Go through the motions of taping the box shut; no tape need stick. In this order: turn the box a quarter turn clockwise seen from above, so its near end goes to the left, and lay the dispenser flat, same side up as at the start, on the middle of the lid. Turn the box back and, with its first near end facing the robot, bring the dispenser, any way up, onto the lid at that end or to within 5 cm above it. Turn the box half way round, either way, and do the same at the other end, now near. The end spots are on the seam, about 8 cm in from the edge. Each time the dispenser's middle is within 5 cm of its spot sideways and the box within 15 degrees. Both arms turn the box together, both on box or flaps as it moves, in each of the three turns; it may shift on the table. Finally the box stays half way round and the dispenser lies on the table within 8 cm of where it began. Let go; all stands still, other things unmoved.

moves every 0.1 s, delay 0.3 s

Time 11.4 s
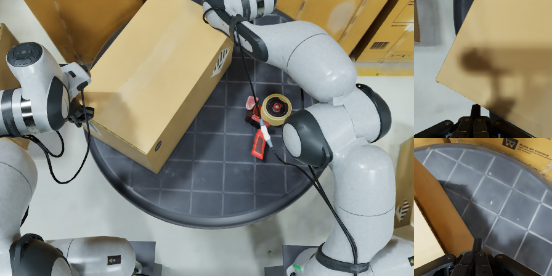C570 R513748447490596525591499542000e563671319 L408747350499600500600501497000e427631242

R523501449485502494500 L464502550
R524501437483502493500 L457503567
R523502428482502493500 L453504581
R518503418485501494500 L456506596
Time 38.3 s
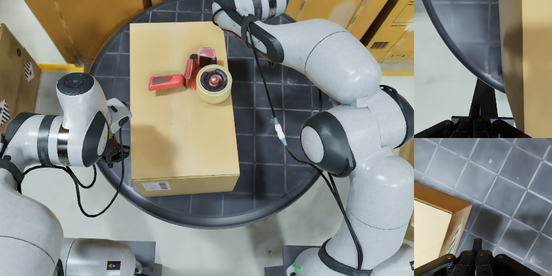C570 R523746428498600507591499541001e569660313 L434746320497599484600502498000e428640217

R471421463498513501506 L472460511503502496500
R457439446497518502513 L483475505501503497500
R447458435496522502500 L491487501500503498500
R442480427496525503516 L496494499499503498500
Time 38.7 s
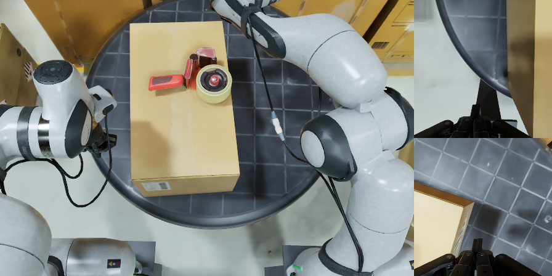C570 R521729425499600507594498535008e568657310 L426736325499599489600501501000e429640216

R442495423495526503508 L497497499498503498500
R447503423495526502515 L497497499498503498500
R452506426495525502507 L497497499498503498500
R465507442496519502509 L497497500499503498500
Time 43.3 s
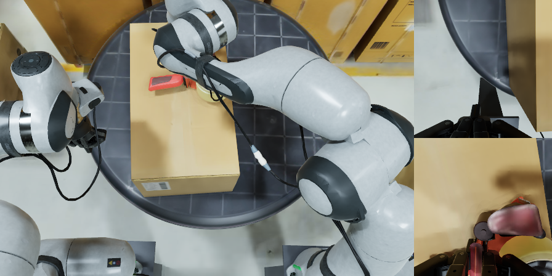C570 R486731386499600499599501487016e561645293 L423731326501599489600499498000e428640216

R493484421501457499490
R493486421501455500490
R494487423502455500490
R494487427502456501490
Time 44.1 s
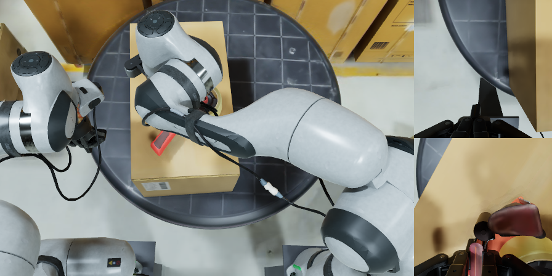C570 R476728350501600497576501565016e564636274 L423731326501599489600499498000e428640216

R502503488502492502490
R503501496502497502490
R501496499
R500490500
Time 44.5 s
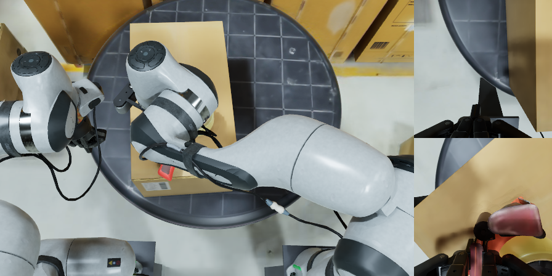C570 R474729337502600499555500583016e566634266 L423731326501599489600499498000e428640216

R500488500
R500488500
R500488500
R501488500
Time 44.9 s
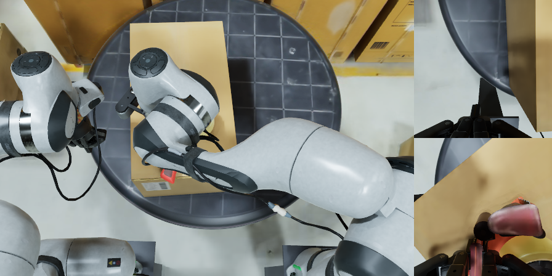C570 R475732336501600499554500584016e566634266 L423731326501599489600499498000e428640216

R501490499
R502493499
R502498498
R501501498
R500502498
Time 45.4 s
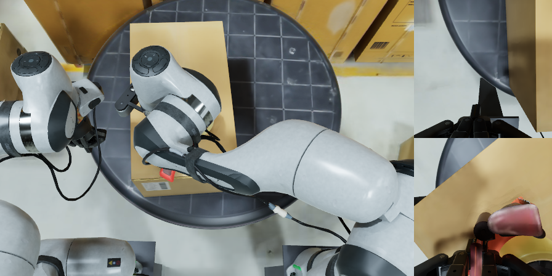C570 R474729337500600500554500584016e567633265 L423731326501599489600499498000e428640216

R499502499
hold
hold
hold
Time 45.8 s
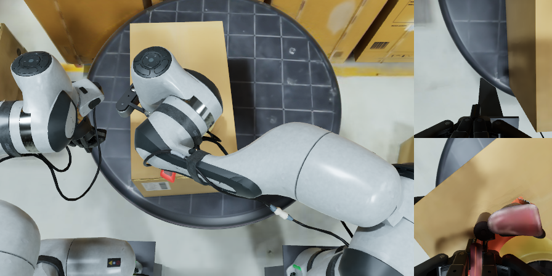C570 R475729336500600501554500584016e567633263 L423731326501599489600499498000e428640216

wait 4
R507497503
R515494506
R537488513499498499490
R557481518
R576477523501497500490
R588475524502497500490
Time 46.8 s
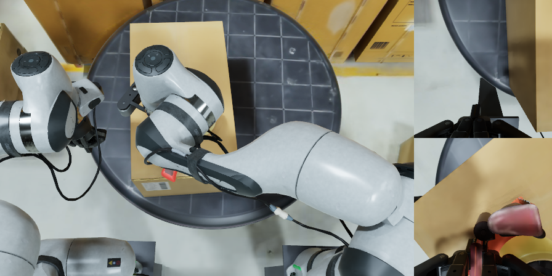C570 R476729337500600500553500585016e568633263 L423731326501599489600499498000e428640216

R594480522502497500490
R594485519502497499490
R592493518501497499490
R589500519501496500490
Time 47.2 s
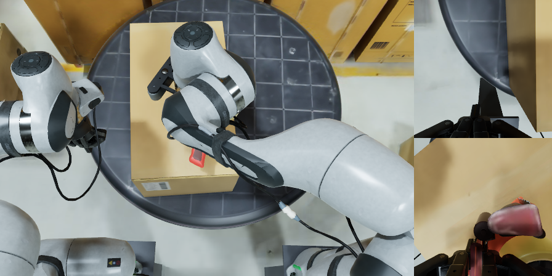C570 R496723345499600498550502586016e573631257 L423731326501599489600499498000e428640216

R586515519501496500490
R583526520502496499490
R575544520503497499490
R568556520503497498490
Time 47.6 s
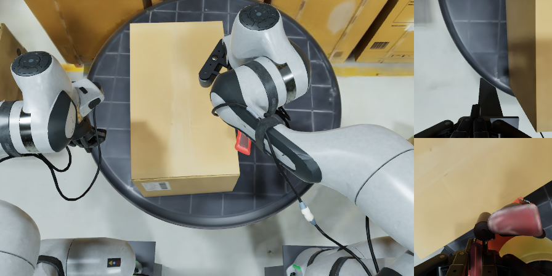C570 R520720351499600499548502588016e579631249 L423731326501599489600499498000e428640216

R559568517504497497490
R552576516503497496490
R544582516503497496490
R539586516502496496490
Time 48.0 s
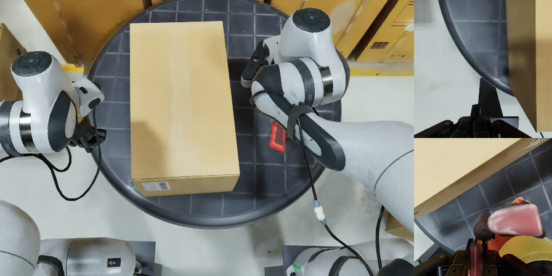C570 R546732357496600498545504589016e583630249 L423731326501599489600499498000e428640216

R537587516501496496490
R537586516501496496490
R531575514501497497490
R524564511501497497490
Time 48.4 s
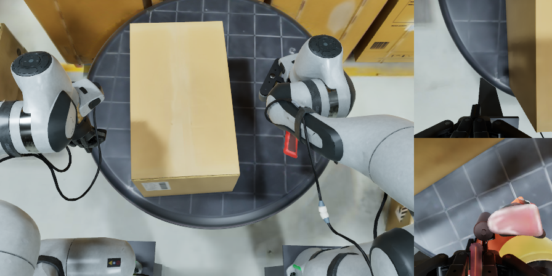C570 R558756360497600499544502590016e582631258 L423731326501599489600499498000e428640216

R515548508501497498490
R507536505502497498490
R503524505502497498490
R501517504502498499490
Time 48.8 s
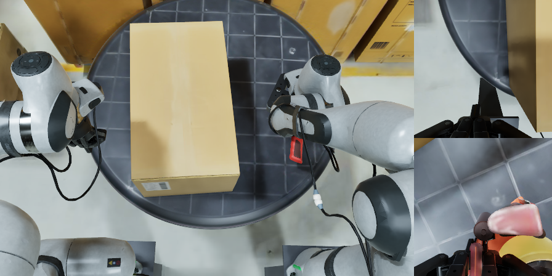C570 R567778362498600498543502590016e580634275 L423731326501599489600499498000e428640216

R501513504502498499490
R500511504502498499490
R500509503502498499517
R500507503502498499517
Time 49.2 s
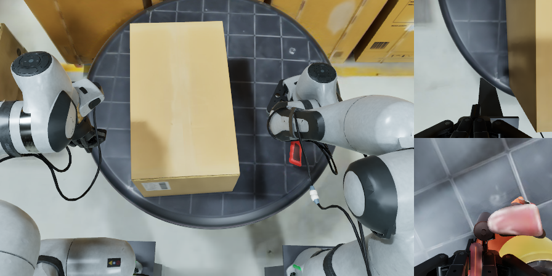C570 R568786363499600498543502590016e579636282 L423731326501599489600499498000e428640216

R500505503502498499517
R500505501501498499507
R501506498
R501508496
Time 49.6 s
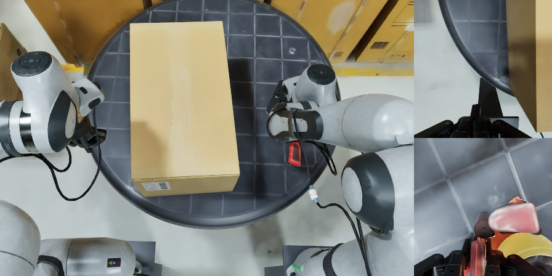C570 R568787364499600499543501590028e578637283 L423731326501599489600499498000e428640216

R501508496
R501507496
R502506496
R502504497
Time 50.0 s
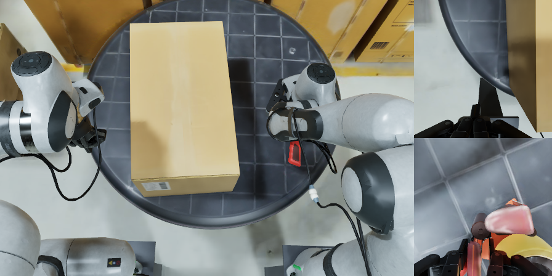C570 R568787365500600500542500591032e578637284 L423731326501599489600499498000e428640216

R501501499
hold
hold
hold
